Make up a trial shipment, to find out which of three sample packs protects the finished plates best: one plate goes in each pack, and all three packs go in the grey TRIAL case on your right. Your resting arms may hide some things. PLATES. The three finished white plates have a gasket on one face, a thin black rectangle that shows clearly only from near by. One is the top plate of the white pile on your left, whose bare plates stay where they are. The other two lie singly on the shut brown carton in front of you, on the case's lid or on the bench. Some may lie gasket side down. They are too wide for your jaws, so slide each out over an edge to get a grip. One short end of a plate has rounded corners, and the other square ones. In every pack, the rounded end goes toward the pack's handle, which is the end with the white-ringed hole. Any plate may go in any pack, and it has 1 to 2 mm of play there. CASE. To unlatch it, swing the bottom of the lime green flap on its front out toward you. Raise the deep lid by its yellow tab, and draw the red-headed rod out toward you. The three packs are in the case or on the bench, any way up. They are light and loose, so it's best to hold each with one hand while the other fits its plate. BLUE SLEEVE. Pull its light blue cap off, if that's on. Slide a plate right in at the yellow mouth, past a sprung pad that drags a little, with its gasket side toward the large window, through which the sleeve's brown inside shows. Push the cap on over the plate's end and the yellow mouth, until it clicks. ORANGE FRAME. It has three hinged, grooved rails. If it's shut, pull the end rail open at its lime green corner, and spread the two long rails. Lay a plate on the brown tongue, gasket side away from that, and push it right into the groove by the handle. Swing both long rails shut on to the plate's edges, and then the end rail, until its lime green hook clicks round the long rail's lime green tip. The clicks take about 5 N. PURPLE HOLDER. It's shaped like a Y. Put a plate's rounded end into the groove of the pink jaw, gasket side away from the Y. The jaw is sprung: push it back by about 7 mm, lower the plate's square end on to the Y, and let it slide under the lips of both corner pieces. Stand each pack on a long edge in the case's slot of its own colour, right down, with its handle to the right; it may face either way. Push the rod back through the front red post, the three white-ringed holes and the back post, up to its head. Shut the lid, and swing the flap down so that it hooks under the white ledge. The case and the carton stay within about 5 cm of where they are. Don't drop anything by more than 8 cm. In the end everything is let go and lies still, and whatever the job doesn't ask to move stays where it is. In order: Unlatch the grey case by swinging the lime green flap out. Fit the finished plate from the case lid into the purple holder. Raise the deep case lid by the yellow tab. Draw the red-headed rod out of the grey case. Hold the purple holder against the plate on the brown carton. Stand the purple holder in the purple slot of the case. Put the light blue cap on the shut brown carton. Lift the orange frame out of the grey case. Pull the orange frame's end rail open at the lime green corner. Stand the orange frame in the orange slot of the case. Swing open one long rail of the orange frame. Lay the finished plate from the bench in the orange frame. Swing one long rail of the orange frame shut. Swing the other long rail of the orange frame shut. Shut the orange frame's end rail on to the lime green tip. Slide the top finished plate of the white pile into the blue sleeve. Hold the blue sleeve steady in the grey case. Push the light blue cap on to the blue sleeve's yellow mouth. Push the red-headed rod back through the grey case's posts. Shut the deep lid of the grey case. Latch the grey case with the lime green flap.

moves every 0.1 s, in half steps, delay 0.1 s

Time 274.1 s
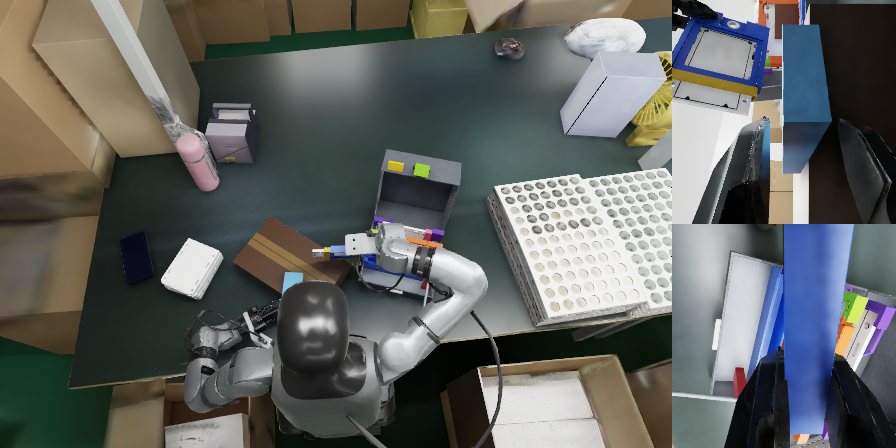C561 R521732358494596528497472596017e556679319 L461760332587500550501600498038e422735275

L508496504504502498463
L506496504504502498463
L506496502502500498477
L504502500500500500485
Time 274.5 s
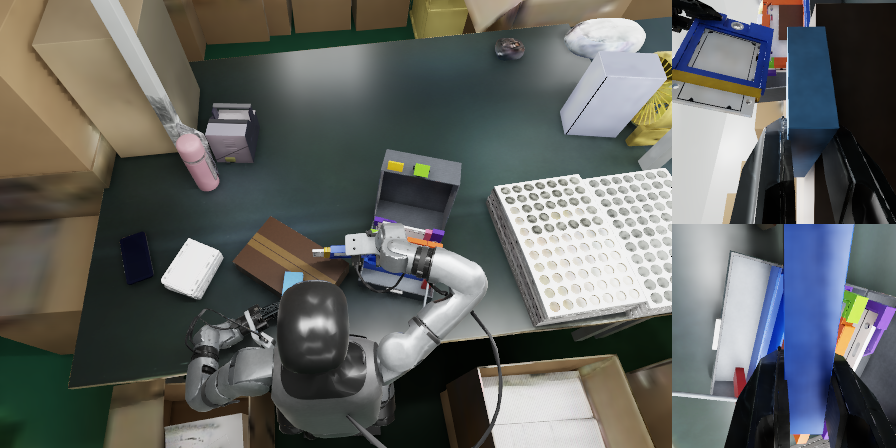C561 R521732358494596528497472596017e556679319 L462760332587499550502600499016e422735275

L504500500500500500485
L502500500500500500485
hold
hold
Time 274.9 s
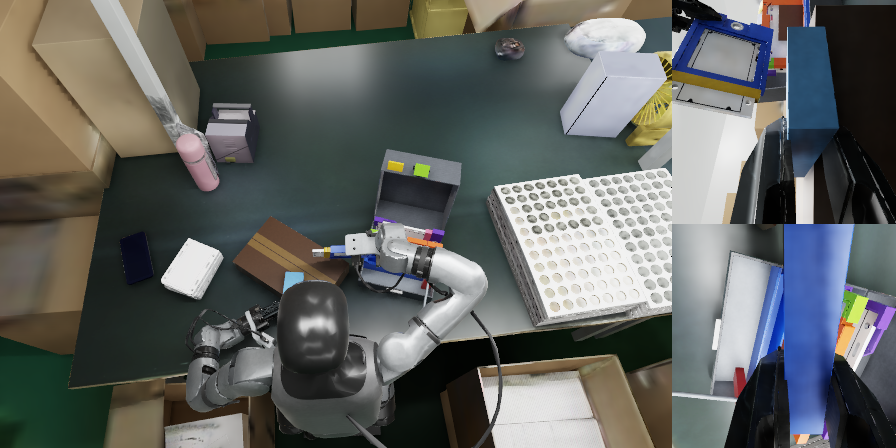C561 R521732358494596528497472596017e556679319 L463760332587498550502600499016e422735275

hold
hold
L500478500
L500456500
L500452506492498500490
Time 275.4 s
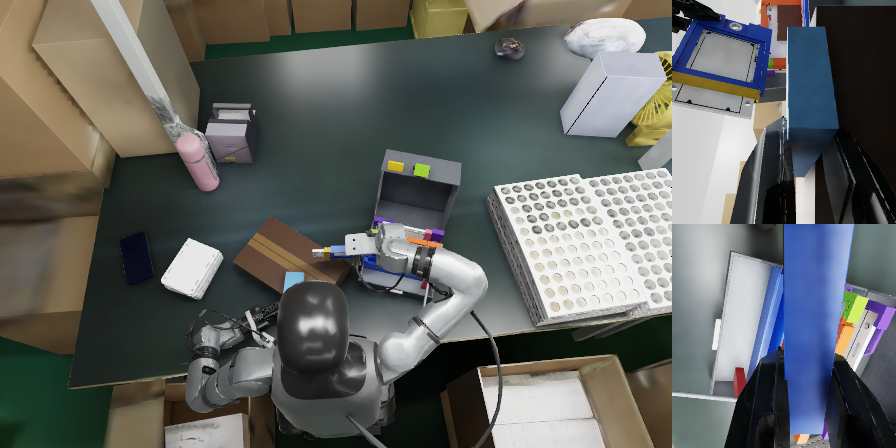C561 R521732358494596528497472596017e556679319 L463759332587500550501600498016e422735275

L499456516486496497490
L501462522472492497490
L503460524464488496490
L503452528462486494490
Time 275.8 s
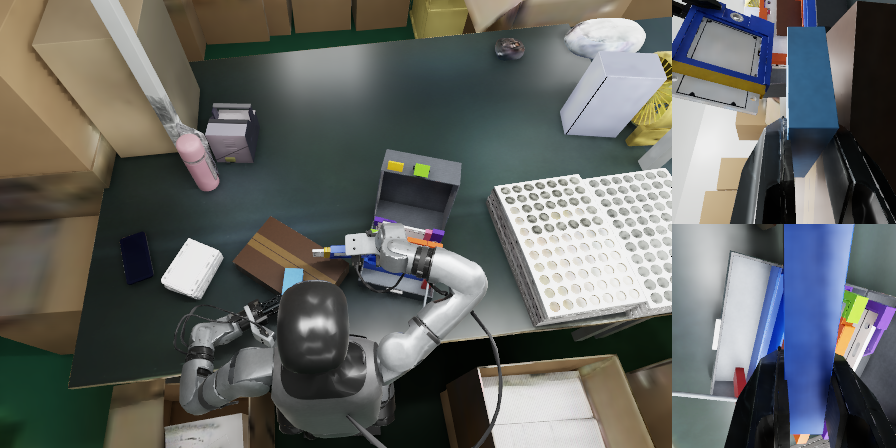C561 R521732358494596528497472596017e556679319 L463753334585508551499599486016e419732273

L503454530460486494490
L505456530458486494490
L505456530456484494490
L505456532456484494490
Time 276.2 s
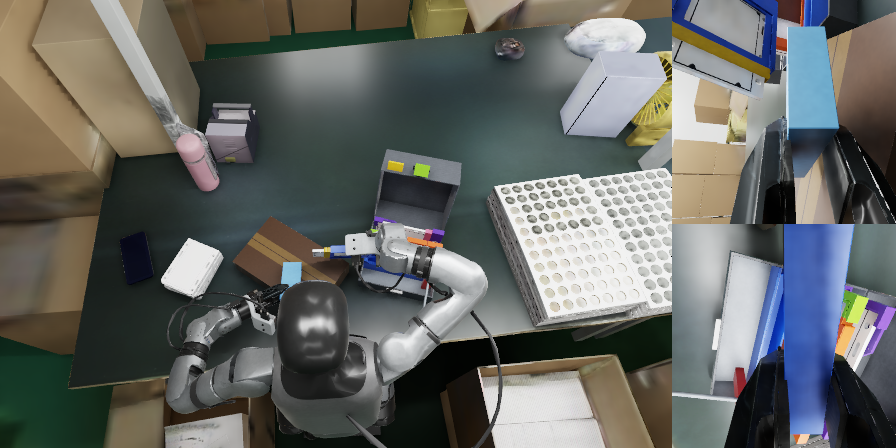C561 R521732358494596528497472596017e556679319 L463747339581522554500593462016e415725274

L503456532456484496490
L502454534456484496490
L500452536456484498490
L500446540458486496490
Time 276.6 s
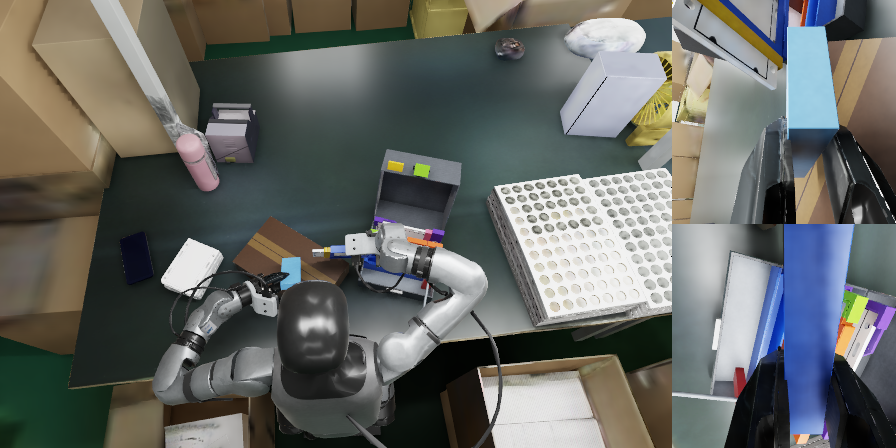C561 R521732358494596528497472596017e556679319 L464740344577536552504579439016e411717278

L498446542458486496490
L503460532456486494490
L505478522452484494490
L507490516452484496490
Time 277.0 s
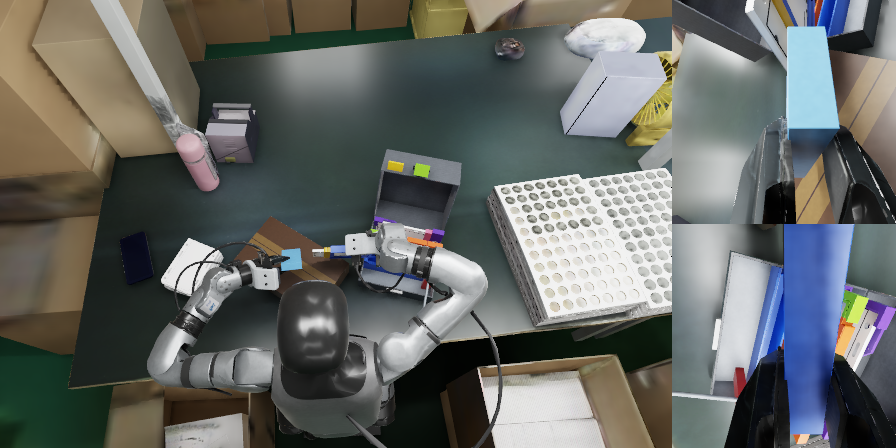C561 R521732358494596528497472596017e556679319 L465731350575546547510562422016e410711287

L505492516454482498490
L501494516460484498490
L499498514464484498490
L495498514474488499490
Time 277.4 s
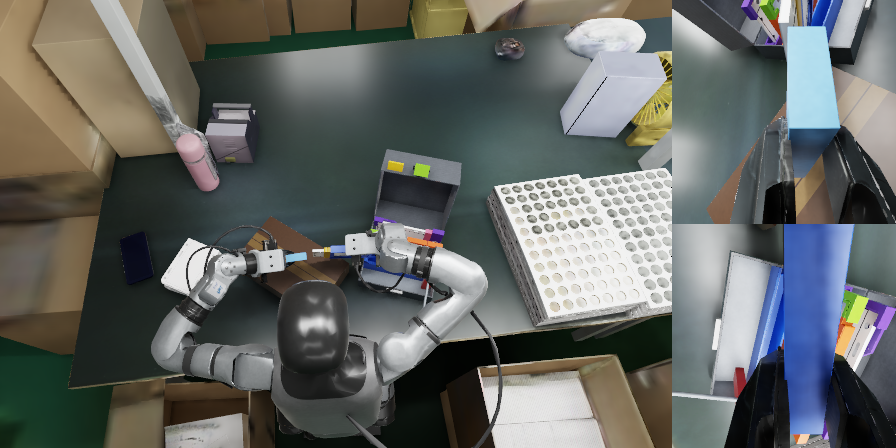C561 R521732358494596528497472596017e556679319 L468729352574556538516540410016e411709294

L493498514482488501490
L491496512492492500490
L491492512500494500490
L493490512504496500490
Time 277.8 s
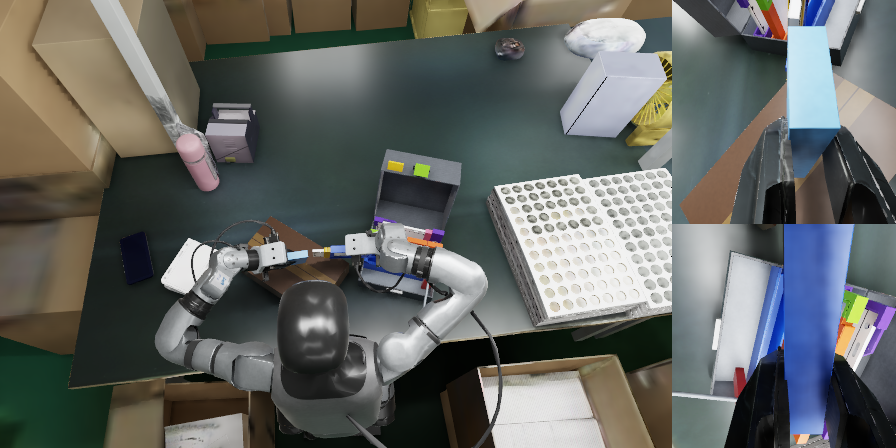C561 R521732358494596528497472596017e556679319 L468730352573560533519529406016e412709298

L493488514506496500490
L493490514506496500490
L493490512506496500490
L498492508
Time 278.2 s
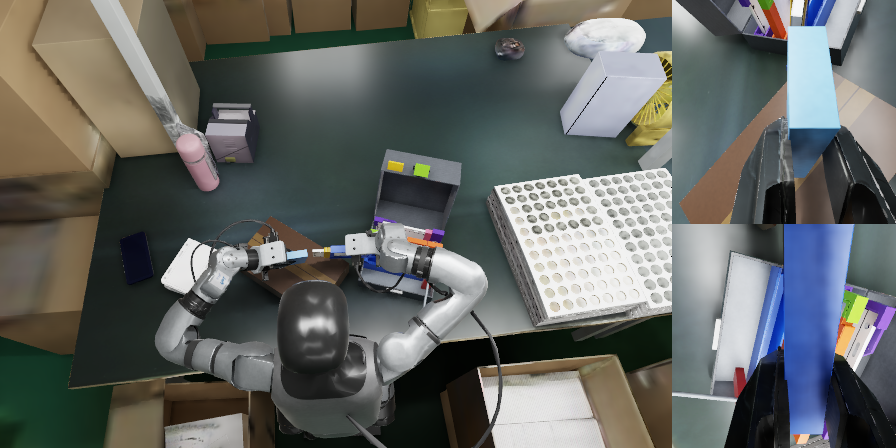C561 R521732358494596528497472596017e556679319 L468729352572560534520529406017e412709298

L498492506
L500496504
hold
hold
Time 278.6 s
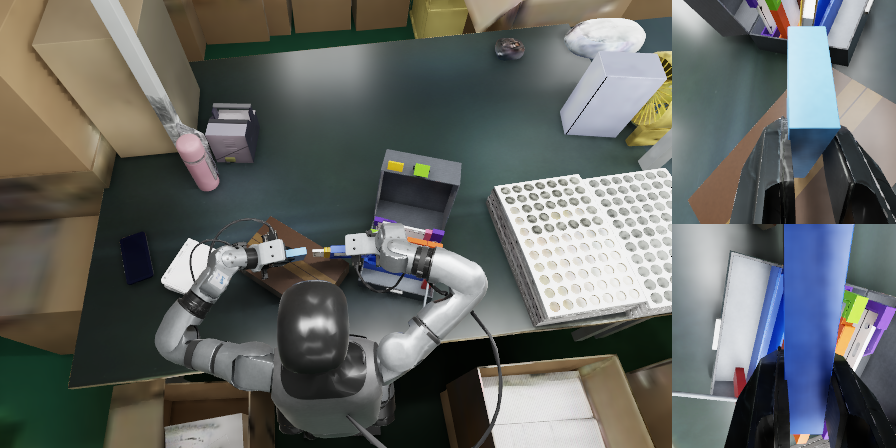C561 R521732358494596528497472596017e556679319 L468728353572560536521531407017e412709298

hold
hold
L510502498
L520504501
L526506501
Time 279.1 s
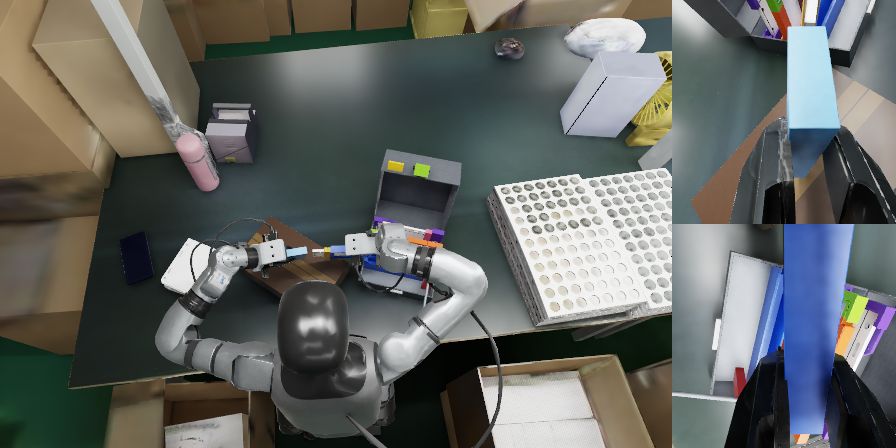C561 R521732358494596528497472596017e556679319 L469728354572559536521532407017e412709298

L526508499
L530508497
L534508494
L532510493
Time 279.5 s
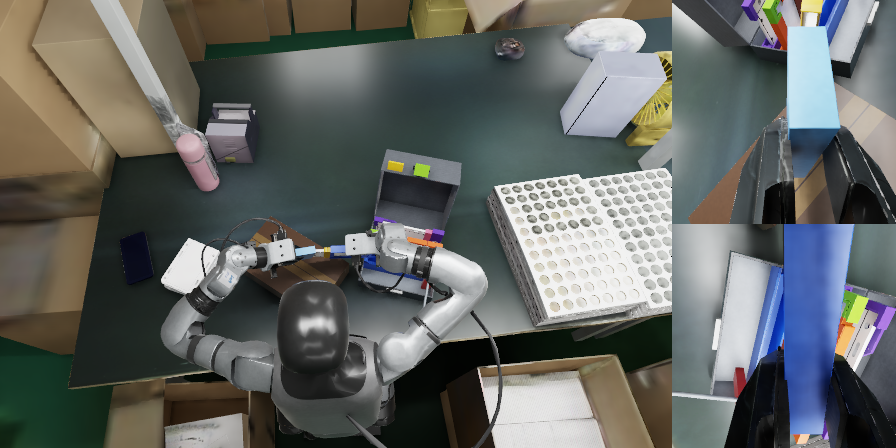C561 R521732358494596528497472596017e556679319 L474728354572559537521532408017e414711302

L526510495
L522508499
L520508501496504502490
L512512507496510500490
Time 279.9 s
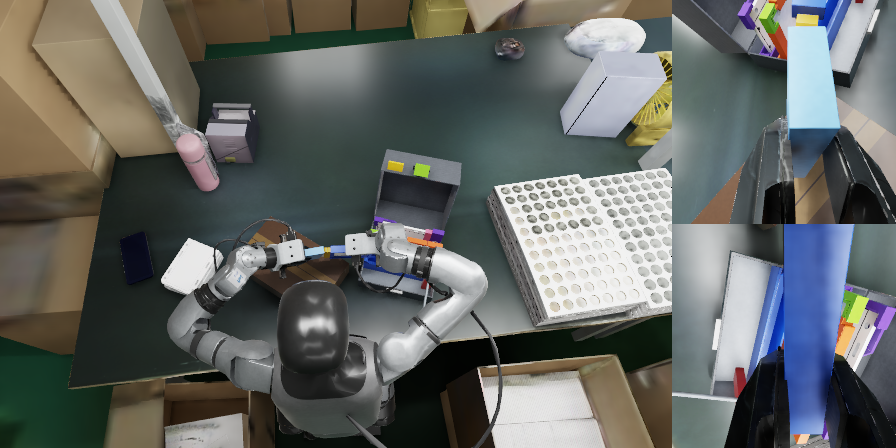C561 R521732358494596528497472596017e556679319 L479728354572559537521532408017e416712305

L505516512494516500490
L501516512496520496490
L502512508498522494490
L502508502498518494490
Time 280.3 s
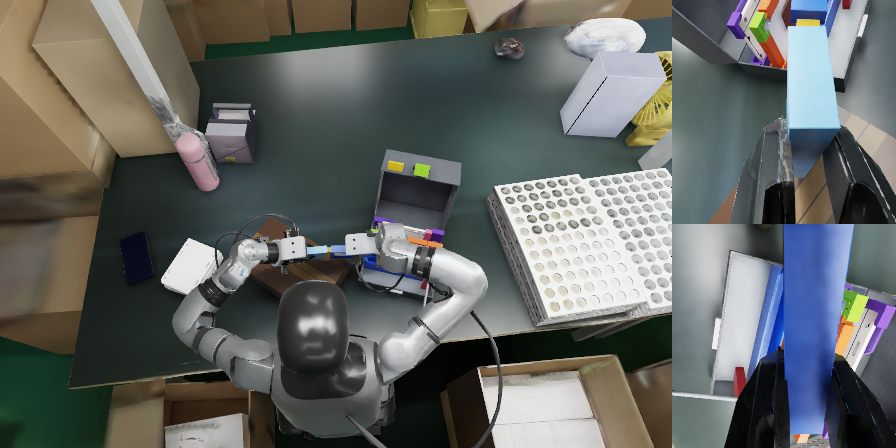C561 R521732358495596528497471596017e556679319 L480729356577558528512530405017e417713308

L506506500498516494490
L510504498498508496490
L514502499
L514502497
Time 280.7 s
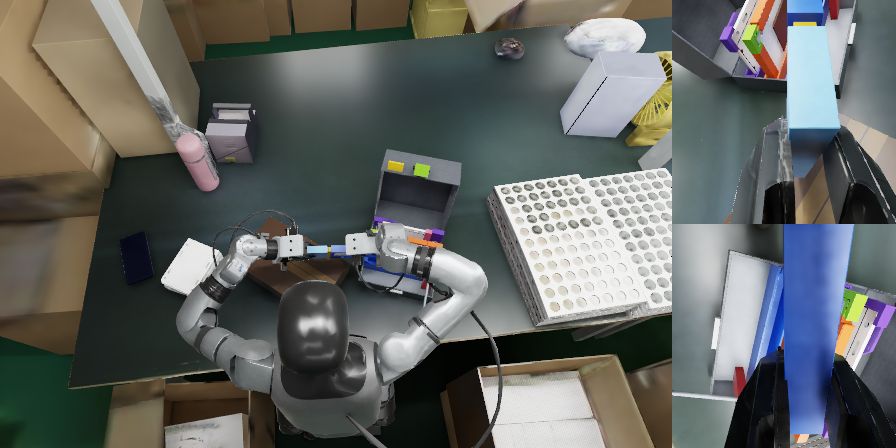C561 R521732358495596528497471596017e556679319 L481730356580555522506530405017e419715309

L516502497
L518500497
L514500497
L508500498
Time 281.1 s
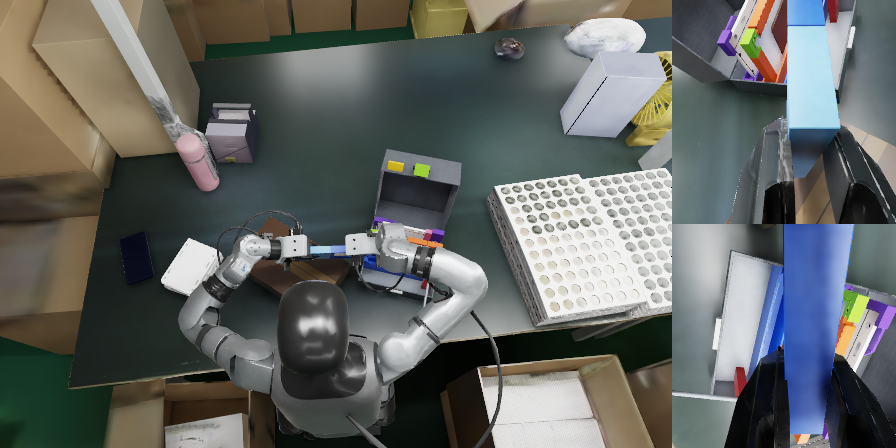C561 R521732358495596528497472596017e557679319 L483730356580555522506529405017e419715310

L506500498
L506500498
L506500498
L506500498
L504500498
L504500498
L504500498500502500521
R500500500 L504500498500502500521
R502500500 L502500498500502500516
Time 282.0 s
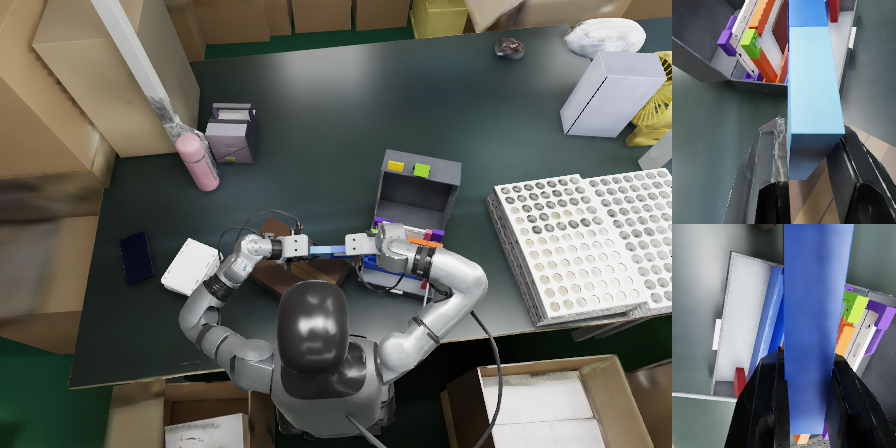C561 R520732358494596528496472596017e557679319 L484730356580555522506529405027e420715310

R508500502
R508500502 L488494497
R508500502 L478488495
R506500502 L472480493
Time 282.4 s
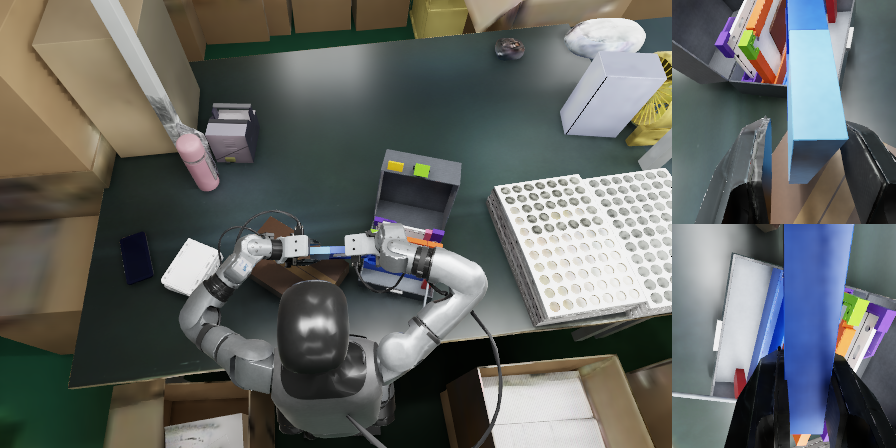C561 R520732357494596528496472596017e556679319 L483730356580556522505530405036e419715310

L474480491
L476480491
L474480491
L472480491
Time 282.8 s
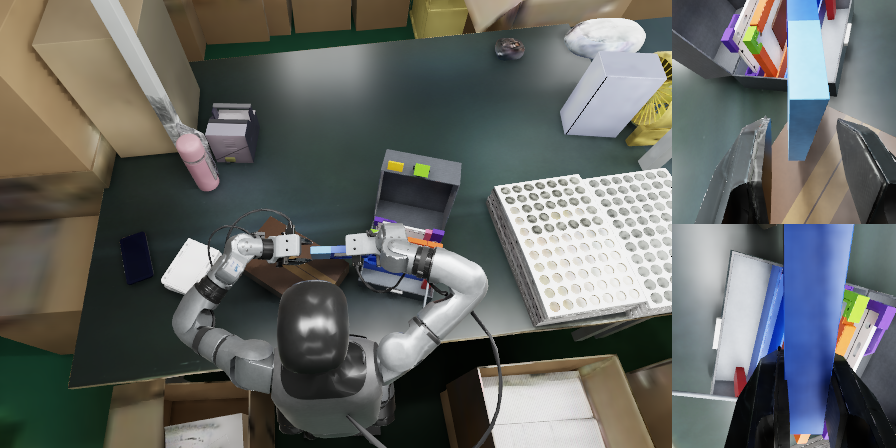C561 R521732358494596528497472596017e557679319 L479727355580556522505530405036e417713307

L472480493
L472480493
L470480493
L470480493
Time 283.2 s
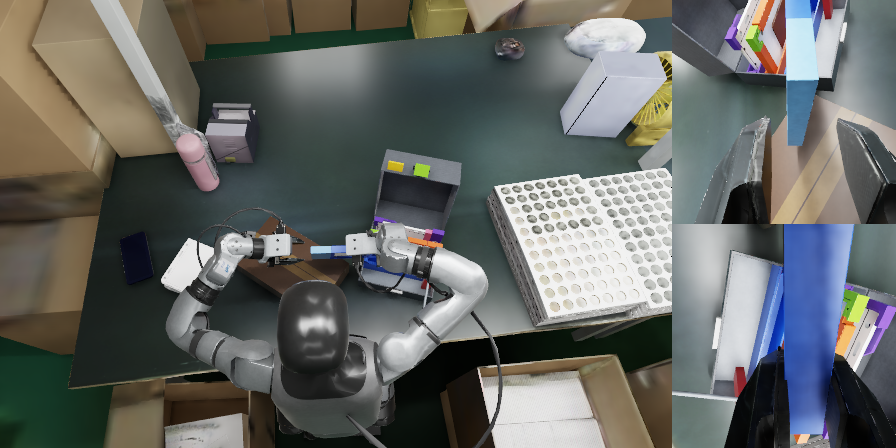C561 R521732358494596528497472596017e557679319 L474723353580556522505530405036e415710305

L472480493
R512500501498502500490 L482486495
R524500499496504500490 L490492498
R530500499494506500490 L496498500
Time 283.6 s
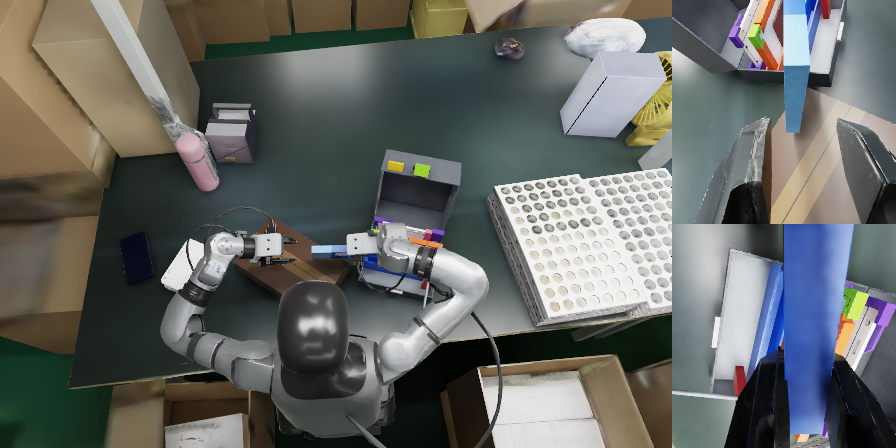C561 R522732358495596528498472596017e557679319 L470721352580556522505530405036e414709303

R530500497494504502490
R520500499
R520500499496502502490
R522502497494502500490
